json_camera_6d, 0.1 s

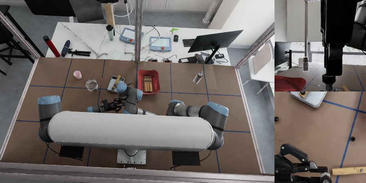R -117 96 1422, -1 42 91, 97 -20 11, 34. L -124 116 1472, 98 -19 11, 21 89 -41, 21. Camera 1609, 2 -42 -91
{"right": {"position": [-0.117, 0.096, 1.422], "rotation": [-0.229, -0.883, 0.410, 0.973, -0.203, 0.108], "gripper": 0.034}, "left": {"position": [-0.124, 0.116, 1.472], "rotation": [0.018, -0.420, -0.907, 0.213, 0.888, -0.407], "gripper": 0.021}}

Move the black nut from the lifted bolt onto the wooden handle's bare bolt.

{"right": {"position": [-0.115, 0.098, 1.436], "rotation": [-0.228, -0.883, 0.410, 0.974, -0.202, 0.106], "gripper": 0.034}, "left": {"position": [-0.124, 0.116, 1.472], "rotation": [0.018, -0.420, -0.907, 0.214, 0.888, -0.407], "gripper": 0.000}}
